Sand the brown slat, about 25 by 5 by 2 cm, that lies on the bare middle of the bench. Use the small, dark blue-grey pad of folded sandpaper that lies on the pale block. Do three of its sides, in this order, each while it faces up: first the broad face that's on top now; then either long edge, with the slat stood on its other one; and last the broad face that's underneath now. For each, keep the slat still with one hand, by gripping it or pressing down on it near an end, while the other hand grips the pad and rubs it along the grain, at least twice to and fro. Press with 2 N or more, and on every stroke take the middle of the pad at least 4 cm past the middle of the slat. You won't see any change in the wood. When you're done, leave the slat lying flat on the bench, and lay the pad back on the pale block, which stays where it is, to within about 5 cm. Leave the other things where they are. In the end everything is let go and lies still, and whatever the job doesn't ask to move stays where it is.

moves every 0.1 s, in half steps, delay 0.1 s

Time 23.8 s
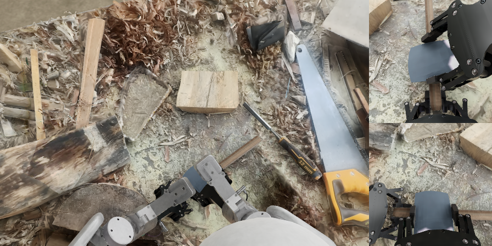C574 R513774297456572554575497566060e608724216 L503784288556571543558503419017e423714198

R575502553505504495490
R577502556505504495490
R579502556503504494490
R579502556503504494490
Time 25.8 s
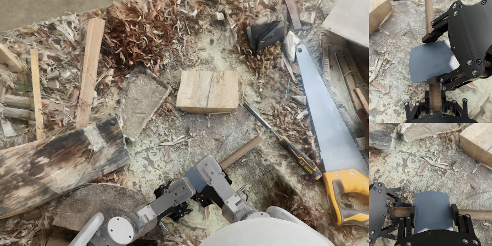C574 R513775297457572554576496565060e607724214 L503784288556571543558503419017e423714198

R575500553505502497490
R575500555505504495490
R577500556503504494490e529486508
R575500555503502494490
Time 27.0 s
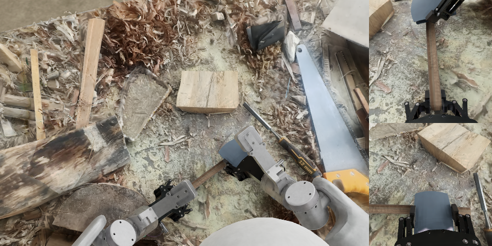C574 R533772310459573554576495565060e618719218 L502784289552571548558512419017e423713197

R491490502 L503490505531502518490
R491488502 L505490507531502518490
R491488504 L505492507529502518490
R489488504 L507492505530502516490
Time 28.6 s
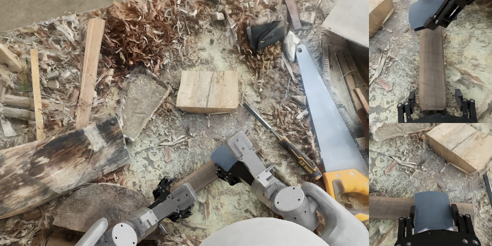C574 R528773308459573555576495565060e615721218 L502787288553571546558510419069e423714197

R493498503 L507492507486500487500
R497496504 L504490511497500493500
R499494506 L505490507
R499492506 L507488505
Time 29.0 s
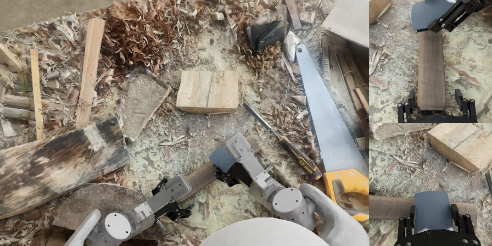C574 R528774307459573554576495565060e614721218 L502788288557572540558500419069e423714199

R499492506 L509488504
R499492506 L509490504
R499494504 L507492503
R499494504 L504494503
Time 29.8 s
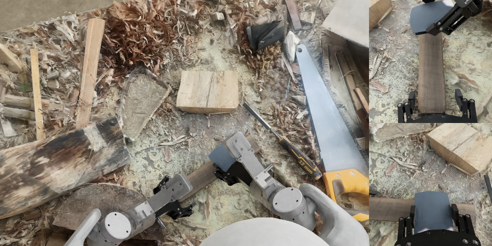C574 R527773308458572555576495564060e614721217 L503786289558571541558500419069e423714199

R487508491500502500490 L494502501500504500460
R475516483500504500490 L487504504500508500460
R472526478 L487506504500506502460
R479526484498502500490 L492506500500502502460
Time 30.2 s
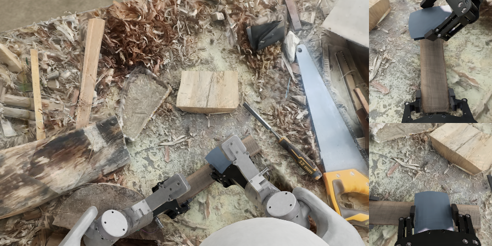C574 R525775307459572557578494563060e612722216 L502786289560570539555499417047e422714200

R486524487 L496506499500500502460
R489512492 L496506499500500502460
R493512495 L496506499
R495514495 L496504499
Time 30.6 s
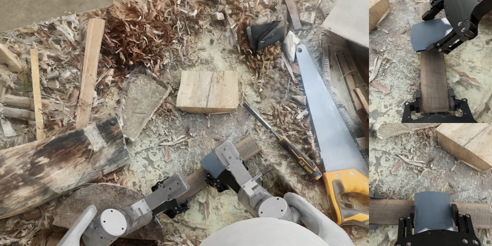C574 R522778305460572557578494562060e609723215 L502786289560570539555500416047e422714201

R495516495 L496504499
R497514495 L496504499
R497514495 L496506499
R497516495 L496506499
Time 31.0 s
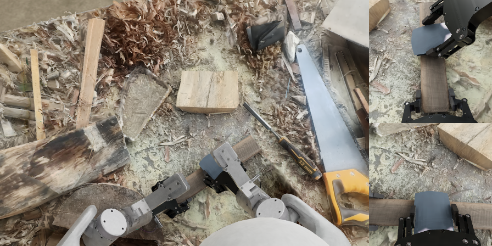C574 R522781304460572557578494562060e609724216 L502786289560570539555500416047e422714201

R498512498 L496506499
R498508498 L496506499
R499506496 L496506499
R499506496 L496506499
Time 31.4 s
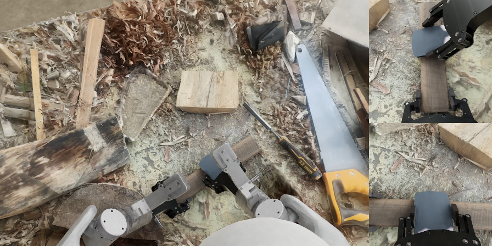C574 R521782305460572557578494562060e609724216 L502786289560570539555500416047e422714201

R499506496 L496506499
R499506496 L496506499
R499506496 L496506499
R499504496 L496506499
R499504496 L496506499
R499506496 L496506499
R499506496 L496506499
R499504496 L496506499
R499504496 L496506499
R501504496 L496506499
R500500498 L496506499
R500494498 L496506499
R500494498500502500514 L496506499
R500496500500502500510 L496506499
R500496500494500509507 L496506499
R500494500486500520500 L496506499
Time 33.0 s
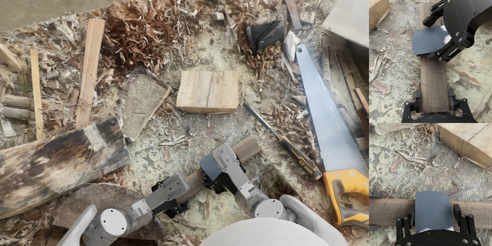C574 R521782304460573556578496562068e608724215 L502786289560570539555500416047e422714201

R506494503491500513500 L496506499
R505494505 L496506499
R500496502 L496506499
R500496502 L496506499
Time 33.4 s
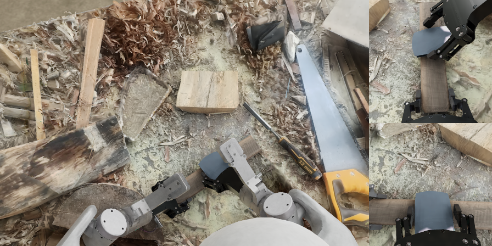C574 R521781304455572552578505562068e610723215 L502786289560570539555500416047e422714201

R500496502 L496506499
R500496502 L496506499
R500496502 L496506499
L496506499
L496506499
L496506499
L496506499
L496506499
L496506499
R500500500492500509500 L496506499
R500500498486500518500 L496506499
R506500503492502511460 L496506499
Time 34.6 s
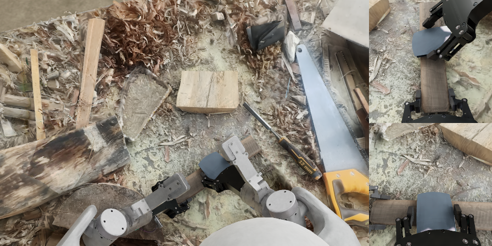C574 R520780304450572549578511562068e610723216 L502786289560570539555500416047e422714201

R506506499498502502460 L496506499
R501506496498500500460 L496506499
R499506494498500500463 L496506499
R499504496498500500475 L496506499
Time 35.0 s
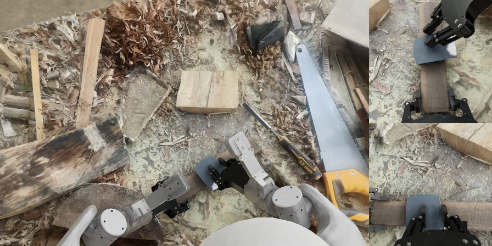C574 R521780305449571548578515561009e611723215 L502786289560570539555500416047e422714201

R499504496498500500491 L496506499
L496506499
L496506499
L496506499
R500498500508500489500 L496506499
R502496500516500481500 L496506499
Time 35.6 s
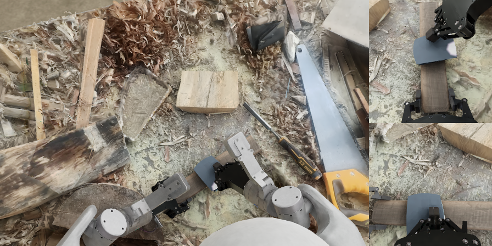C574 R522781304450572549578513561000e610723215 L502786289560570539554500416047e422714201

R493496495516498481500 L496506499
R493500493516500481500 L496506499
R493500495510500490500 L496506499
R495506495 L496506499
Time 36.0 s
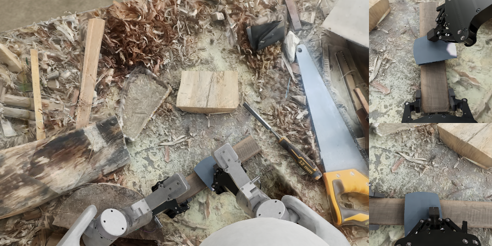C574 R521781304460572557579495561000e609723215 L502786289560570539554500416047e422714201

R500510498 L496506499
R500508498 L496506499
R500504498 L496506499
L496506499
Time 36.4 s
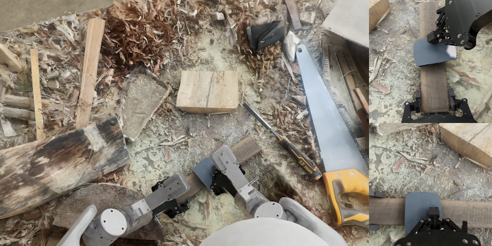C574 R521782304461572558579494561000e608723215 L502786289560570539554500416047e422714201

L496506499
L496506499
L496506499
L496506499
L496506499
L496506499
L496506499
L496506499
L496506499
L496506499
R500494500 L496506499
R500484500 L496506499
R494476497493498507535 L496506499
R489470496489496516535 L496506499
R486476497490494518527 L496506499
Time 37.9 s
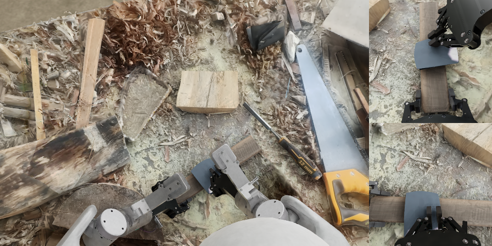C574 R520780302457573553578500563018e609723215 L502786289560570539554500416047e422714201

R487482495491494517508 L496506499
R494486501496498509537 L496506499
R500488508502502502536 L496506499
R498490508502502500524 L496506499
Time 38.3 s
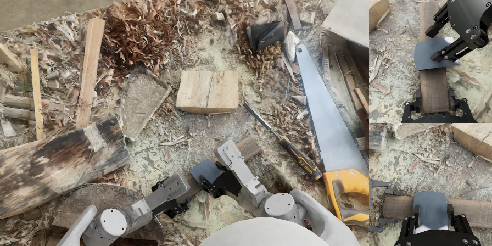C574 R518778300450573547575510565055e610723215 L502786289560570539554500416047e422714201

R498490508502500502506 L496506499
R498488508 L496506499
R500490508 L496506499
R499492506 L496506499
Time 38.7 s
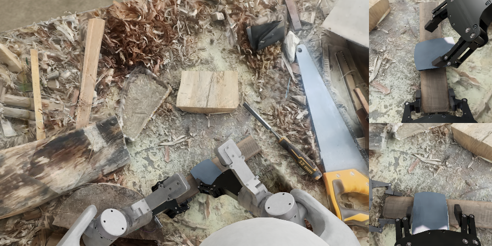C574 R518778300449572547575511565070e610723215 L502786289560570539554500416047e422714201

R501504504 L496506499
R501514504 L496506499
R500520500 L496506499
R500518498 L496506499
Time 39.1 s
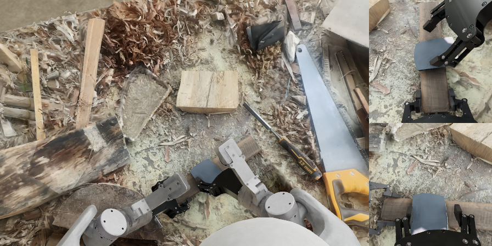C574 R518779301449572548575510565070e610723216 L502786289560570539554500416047e422714201

R498512498 L496506499
R498508498 L496506499
R498504498 L496506499
R498502498 L496506499
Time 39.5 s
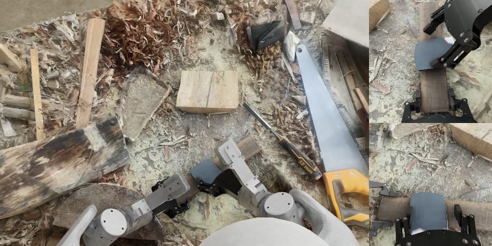C574 R518781301449572548576510565070e610723216 L502786289560570539554500416047e422714201

L496506499
L496506499
L496506499
L496506499
L496506499
L496506499
L496506499
L496506499
L496506499
L496506499
L496506499
R500492500 L496506499
R500482500 L496506499
R495476495500506500500 L496506499
R491480492500510500500 L496506499
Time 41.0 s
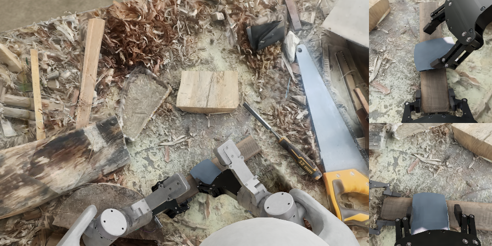C574 R518779301450572548576510565070e610723216 L502786289560570539554500416047e422714201

R488488489 L496506499
R495496495 L496506499
L496506499
L496506499
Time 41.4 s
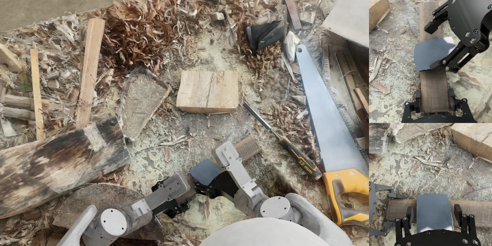C574 R516777300451572549578511562070e608723214 L502786289560570539554500416047e422714201

L496506499
L496506499
L496506499
L496506499
L496506499
L496506499
L496506499
L496506499
L496506499
R498510500500494500500 L496506499
R498520500500490500500 L496506499
R500522500500492498500 L496506499
R500516500 L496506499
R500510500 L496506499
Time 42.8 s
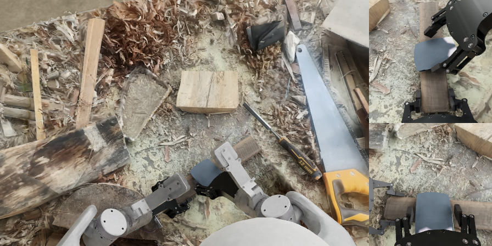C574 R516780300449572547575510565070e609723215 L502786289560570539554500416047e422714201

R500510500 L496506499
R500506500 L496506499
L496506499
L496506499
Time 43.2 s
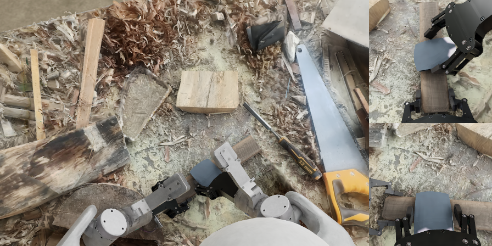C574 R516781300449572547575510566070e610723216 L502786289560570539554500416047e422714201

L496506499
L496506499
L496506499
L496506499
L496506499
L496506499
L496506499
L496506499
L496506499
L496506499
R500502500 L496506499
L496506499
R500502500500502500460 L496506499
R500500500502502500460 L496506499
R500502498500500498460 L496506499
R500502498500500498460 L496506499
